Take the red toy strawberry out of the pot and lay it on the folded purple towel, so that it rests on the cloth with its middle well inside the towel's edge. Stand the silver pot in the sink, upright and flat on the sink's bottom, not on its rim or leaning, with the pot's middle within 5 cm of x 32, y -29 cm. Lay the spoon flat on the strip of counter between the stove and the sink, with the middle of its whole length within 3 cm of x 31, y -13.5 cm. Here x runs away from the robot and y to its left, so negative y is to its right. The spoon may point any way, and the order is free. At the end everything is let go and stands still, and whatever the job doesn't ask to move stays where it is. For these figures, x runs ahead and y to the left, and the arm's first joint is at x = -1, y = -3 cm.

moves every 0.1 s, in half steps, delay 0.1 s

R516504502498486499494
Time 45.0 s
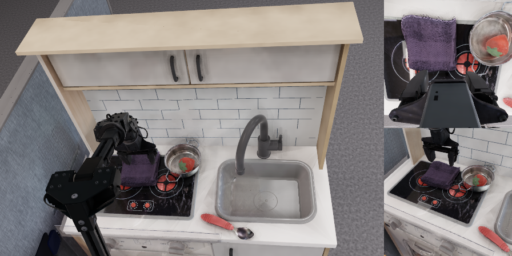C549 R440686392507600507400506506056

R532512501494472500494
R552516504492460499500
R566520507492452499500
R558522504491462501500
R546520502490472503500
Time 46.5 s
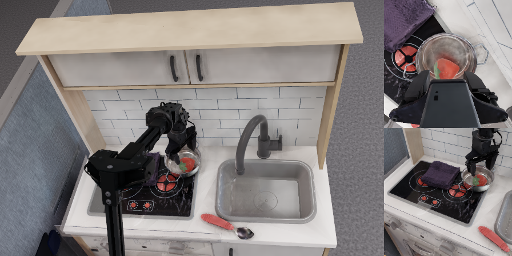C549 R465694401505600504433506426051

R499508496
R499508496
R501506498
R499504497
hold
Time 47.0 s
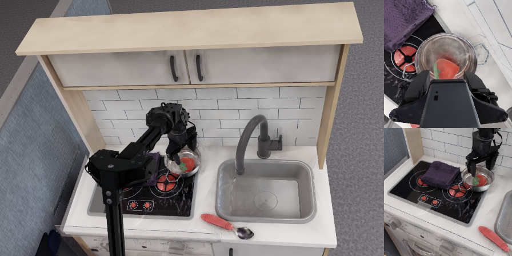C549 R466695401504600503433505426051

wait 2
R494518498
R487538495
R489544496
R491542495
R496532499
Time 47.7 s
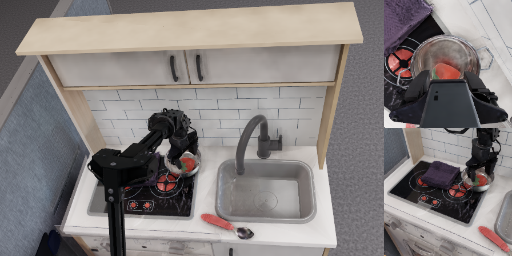C549 R466701401504600505433506426051

R496524499
R496512499
R496504499
hold
hold
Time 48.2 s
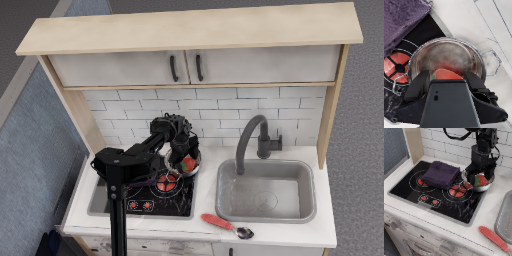C549 R465705401504600504432506426051

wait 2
R498502499500500500460
R498500499500500500460
R498500499500500500460
R500500500500500500462
R500500500500500500462
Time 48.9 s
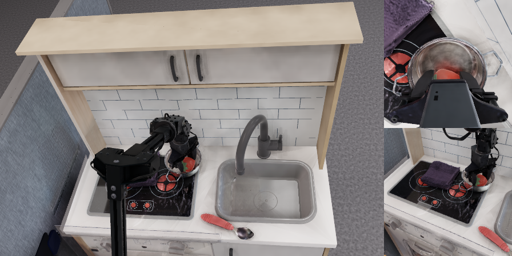C549 R465705401504600504433506426039

R500500500500500500462
R499468504
R500436506
R502428507
R505430510
R504458506
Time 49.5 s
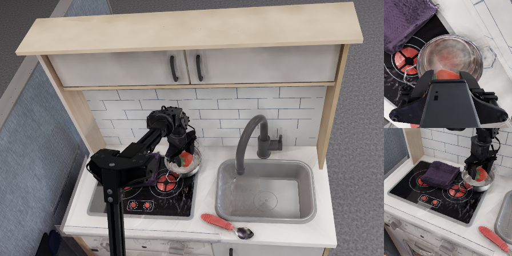C549 R465697400503600502433503426039

R503482503
R502492501
R504492501
R504492501
R504494501
R501494503
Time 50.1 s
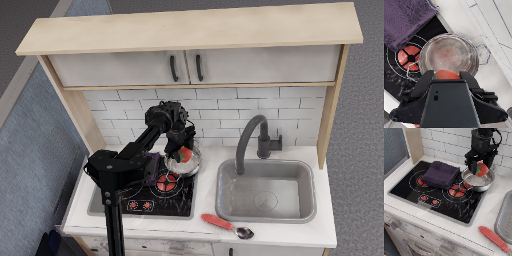C549 R465694400504600502433504426039

R502496501
hold
hold
hold
R477500500500506500490
R454502498500512500490
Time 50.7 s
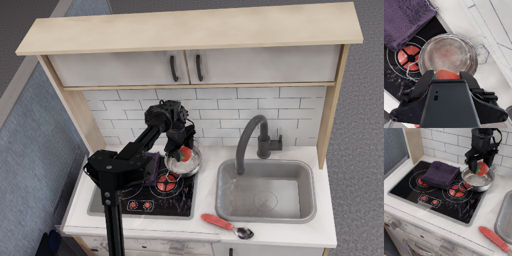C549 R465693401504600503432505427039

R436500500500510500490
R428500500500510500490
R418512503500512500490
R411524504500514500490
R411526511500512500490
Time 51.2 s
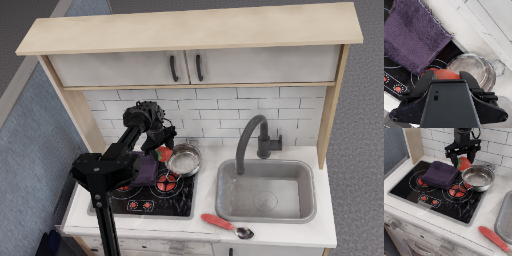C549 R450692402504600504421506439039

R416526515498510499490
R439540506498506499490
R458548498500502500490
R479542493
R492534493
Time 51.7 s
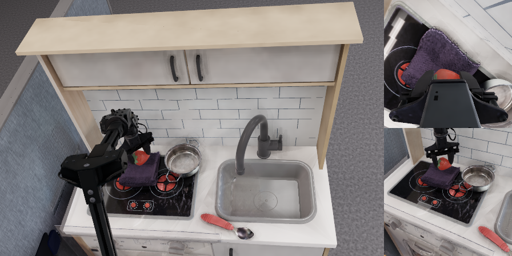C549 R435699405504600505416506446039

R498522495
R499512496
R499508497
R499508497
R499508496
R499508497
R499506497
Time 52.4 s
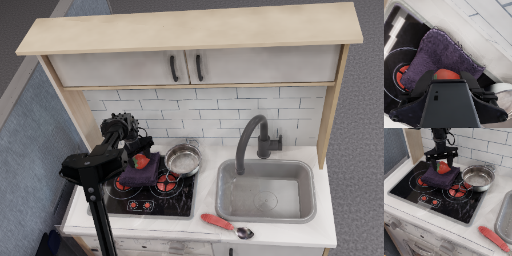C549 R434702404504600505416506446038

R499504497
hold
hold
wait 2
R498500499500502500517
R499498502500502500517
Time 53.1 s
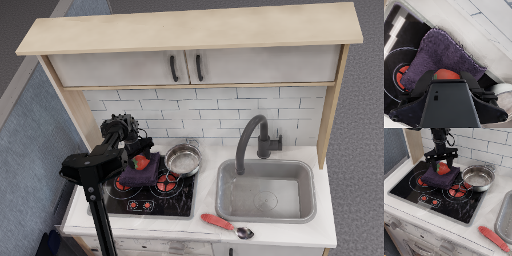C549 R434702404504600504416505446039

R509470503500502500513
R518444504500504500500
R541440493500518500500
R558440487504532499500
R581460480503546499500
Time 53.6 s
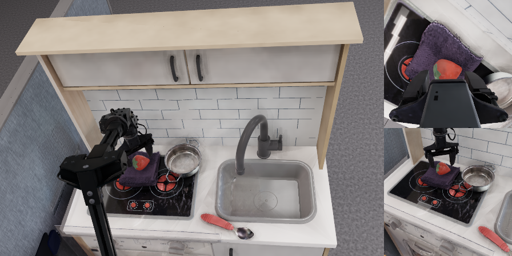C549 R437695402504600503413505452053

R593478478500552500500
R583490481500546500500
R571492485500538500500
R580496495501544498500
R598504499501554498500
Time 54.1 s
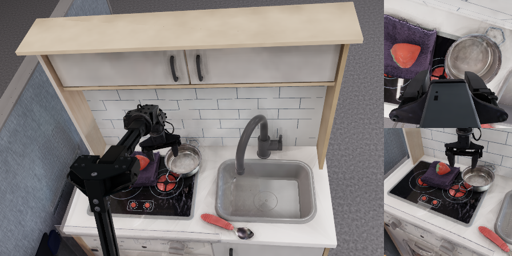C549 R455692399504600502401504488053

R600512500500552500500
R596518498498548499500
R569524497498534499500
R546528497498522499500
R524516498500512500500
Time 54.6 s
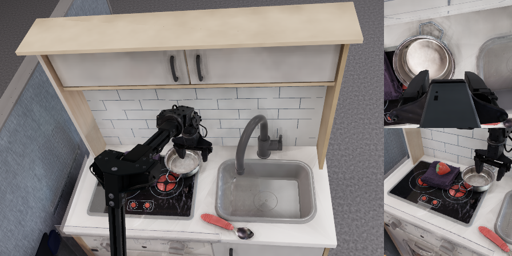C549 R473696398503600500403503525053

R510504501
R508498501
R508496501
R508496501
R509496499
R506496500
R504498501
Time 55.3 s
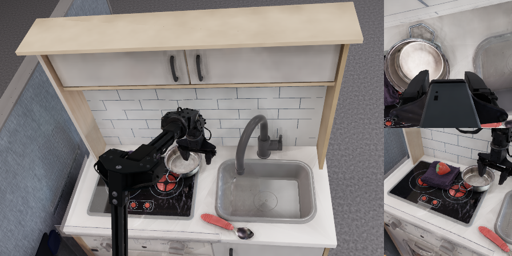C549 R475697398503600499404503528053

hold
hold
hold
hold
R494516498500500500479
R487534495500500500479
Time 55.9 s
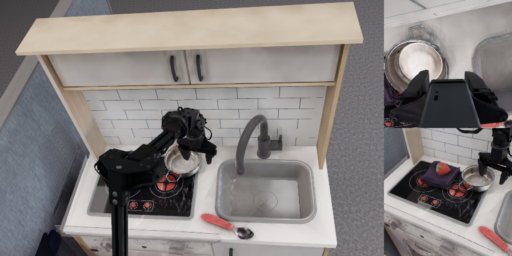C549 R476697398504600500404503529049

R487538495498498499488
R490540492
R493530495
R495524496
R494514498
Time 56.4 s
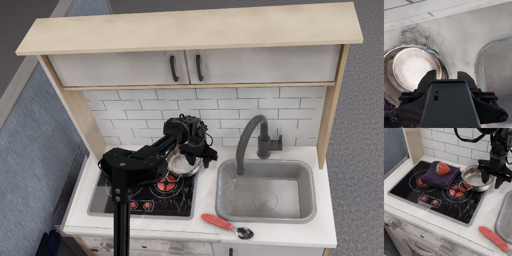C549 R476703398504600502405503530032

R494510498
R494506498
R494504498
R494504498
R494504498
R496504499
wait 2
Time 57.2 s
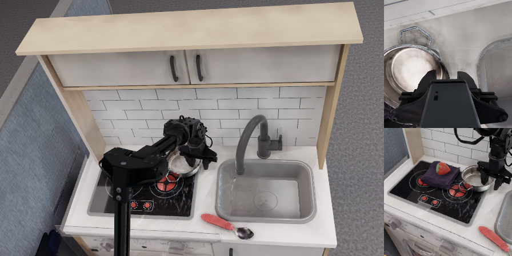C549 R475705398504600501405503530032

hold
hold
R500500500500502500468
R500500500500500500468
R500500500500500500483
R501502498500500500494
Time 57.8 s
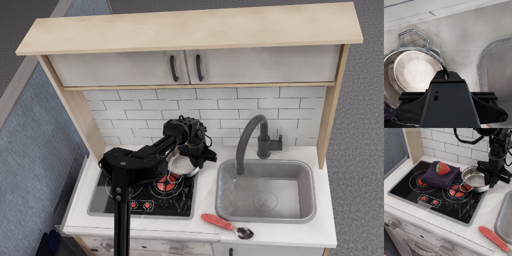C549 R475704398504600501405503531007

R499502497500498500494
R501502498500500500494
R501474503
R502448505
R502458505
R503474510
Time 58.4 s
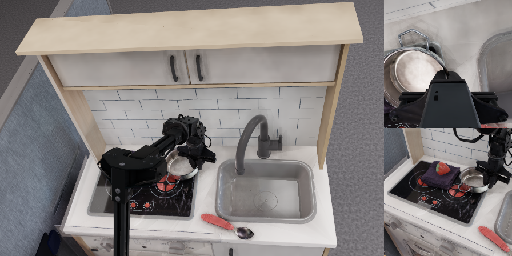C549 R474703397502600498405503531007

R504484508
R504486506
R502486505
R502488505
R501492504
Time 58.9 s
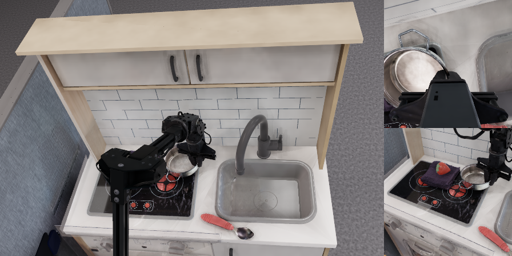C549 R475701397503600499405503531007

R501494503
R501494503
hold
hold
hold
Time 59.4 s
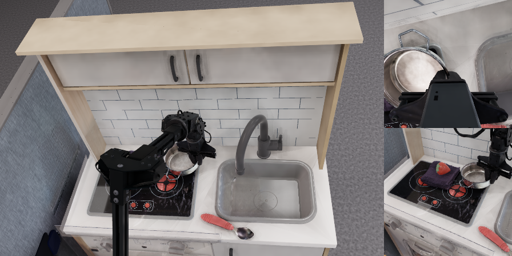C549 R475700398503600500405503531007

R511502474499502502495
R525504447500506500495
R537498414500512500495
R551494387499518502495
R557488376500520500495
R559488377503522499495
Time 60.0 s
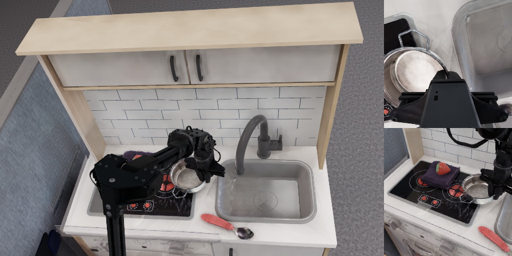C549 R481699381503600499407503536007

R557490389502520501495
R557492399502520501495
R562498422502520501495
R566502441500518500495
R592506469500518500495
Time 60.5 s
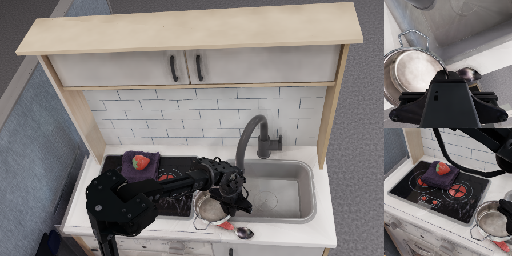C549 R495697357504600499412504548006

R614510490500520500495
R616524514499520502495
R608534530499520504495
R572550555499518504495
R541564570499516504495
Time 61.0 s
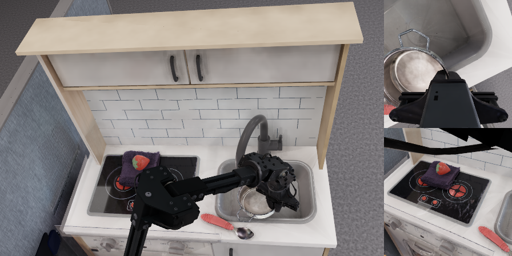C549 R522699361506600500420505560006

R517582553498508506495
R505590540499504504495
R499580521
R499568508
R497548501
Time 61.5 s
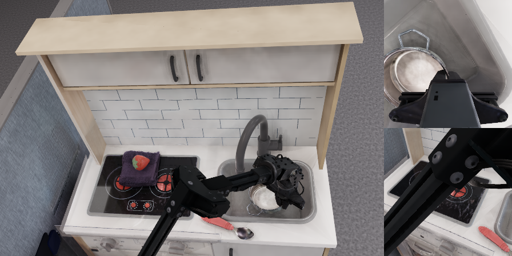C549 R526717370503600498424503565006

R499534502
R499520502
R498510499
R500504500
R500506500
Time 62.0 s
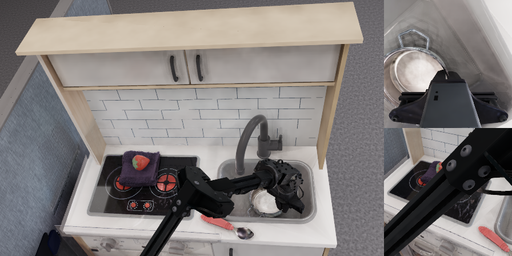C549 R527721371503600499424503565006

R498506499
R498506499
R500504500
R500504500
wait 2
R500502500500500500537
R498500499499500502537
R493478495499496502526
R489454494500492500507
R476438491501474498500
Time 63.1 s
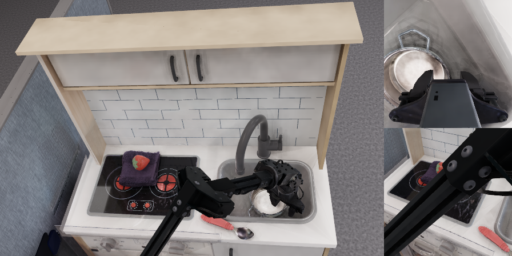C549 R527720371503600499425503566041

R464430489501454498500
R449442488500438500500
R443454488500428500500
R440464485500426500500
R436470483500424500500
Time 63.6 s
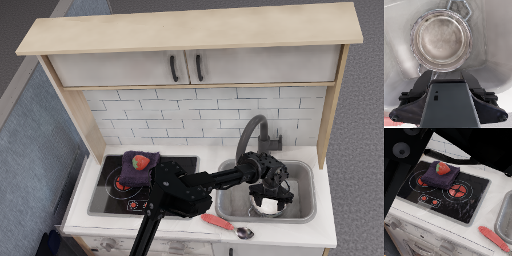C549 R516708367504600499403504522041

R437470481503424499500
R438470482503426499500
R437472481501426498500
R435476481501424498500
R436478483502426501500
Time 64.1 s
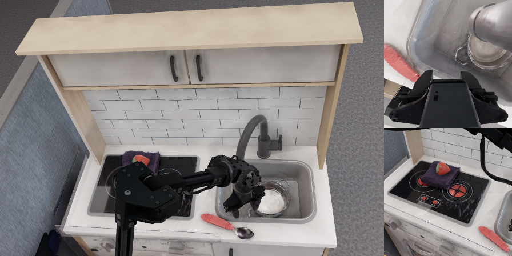C549 R499703362504600501411504455041

R440480483502430501500
R450484486503442499500
R455492488503452499500
R467506492501464498500
R475516493500474500500
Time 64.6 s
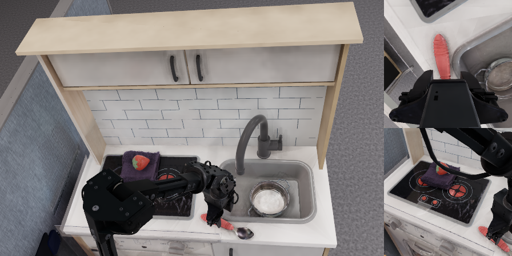C549 R487700358504600503445505417041

R485510495499484502500
R491502495499494502500
R496500499
hold
R496500499
R496498499
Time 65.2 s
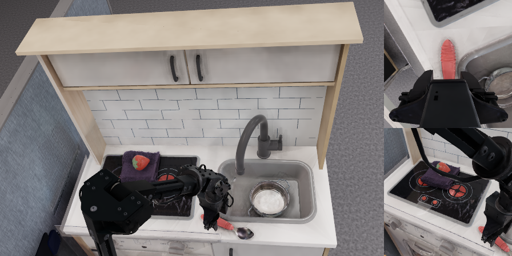C549 R484702357504600503452505412041

hold
hold
hold
hold
R499516502
R501532504
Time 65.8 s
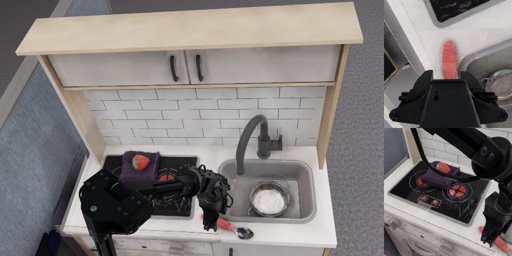C549 R484702357504600504453505412041

R498534499
R498534495
R499520497
R497508497
hold
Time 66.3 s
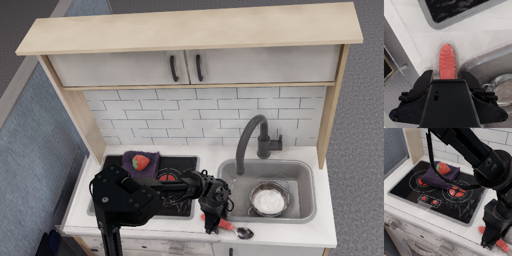C549 R484708358504600504454506411041

hold
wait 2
R500502500500500500460
R500502500500500500460
R500502500500500500474
R500500500500500500480
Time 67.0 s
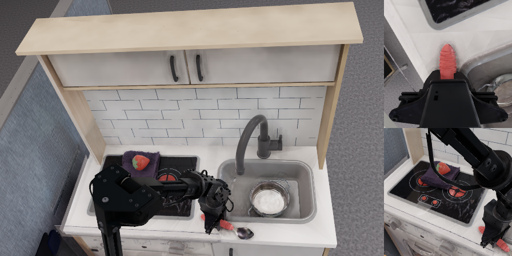C549 R484708358504600504454506412021

R500500500500500500480
R500502500500500500480
R502482501
R505464504
R505462504
R508462503
R508474503
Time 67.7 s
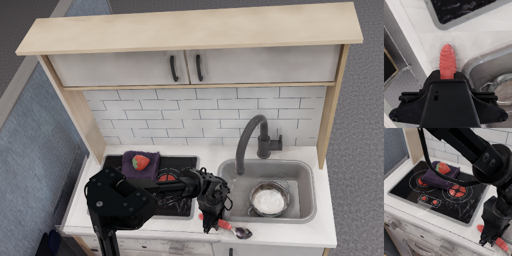C549 R483705357502600502454503411021

R508486503
R505492504
R505492504
R505492504
R504492501
R504494501
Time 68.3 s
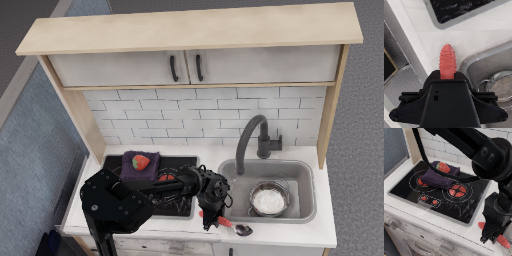C549 R484703357503600503454504411021

hold
hold
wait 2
R496502511500514500490
R491504524498526499490
R492500540498542499490
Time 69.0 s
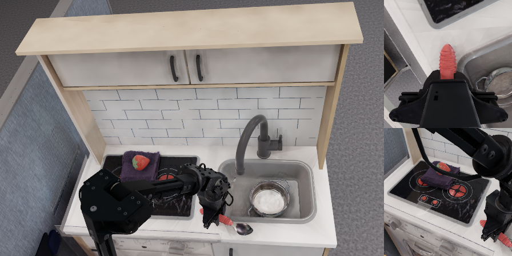C549 R484701359504600504447506415021

R490498552499550502490
R491500550499546502490
R489502543499542502490
R485506548499548502490
R484508552497554501490
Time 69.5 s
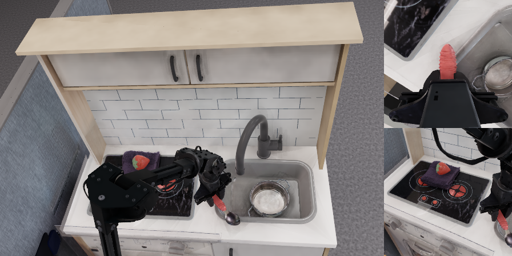C549 R484700370505600503416506447021

R483510553497554501490
R482512555500552500490
R485518548500546500490
R485522541497540501490
R489530532497530503490
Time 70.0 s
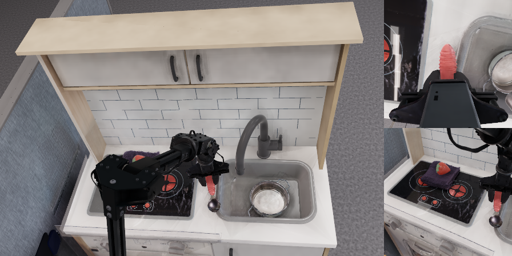C549 R481701383505600503400505494021

R491536526497524501490
R492536512497516501490
R492532504
R496518501
R497510497
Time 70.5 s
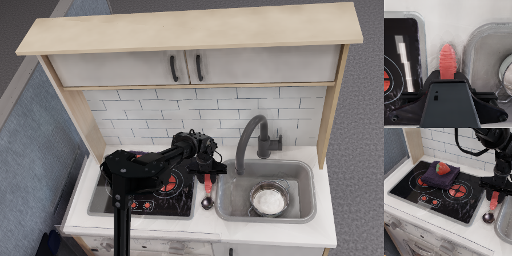C549 R480707388504600501400504508021

R496506499
R497504501
R497504501
R497506501
R498506499
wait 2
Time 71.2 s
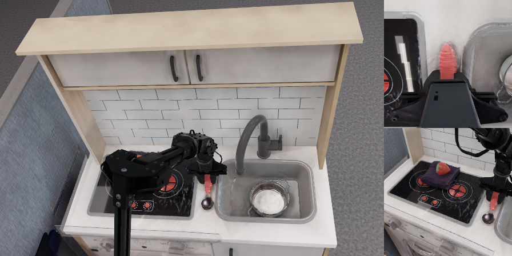C549 R480707388504600501400504509021

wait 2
R500502500500500500515
R500500500500500500515
R502472501498500499512
R502442505
R503432480
R504428459
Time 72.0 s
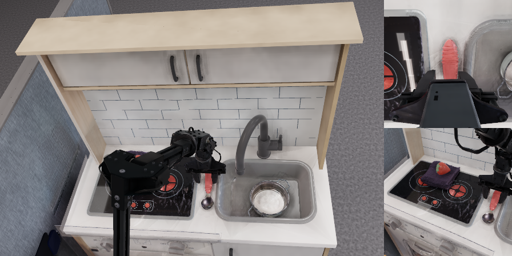C549 R479704387503600499401503510035

R500444430
R498460412
R500472422
R502478441
R503486469
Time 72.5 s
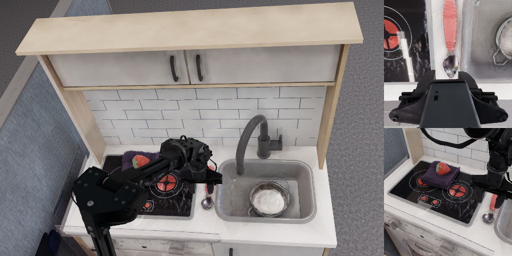C549 R477694371503600500401503510035

R506490489
R506494496
R504496495
R505494498
R506496496
R503496497
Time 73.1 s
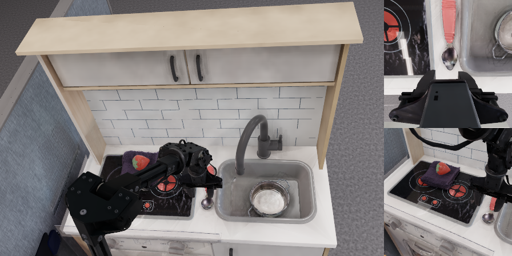C549 R477693369504600500401504510035

hold
hold
hold
hold
hold
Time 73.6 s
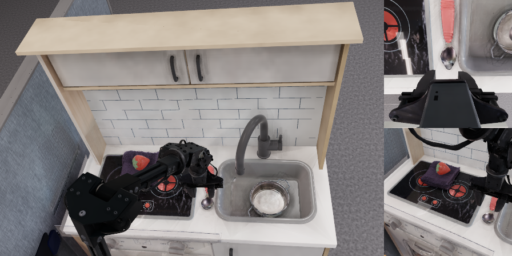C549 R478692369504600501401504510035

hold
hold
hold
hold
hold
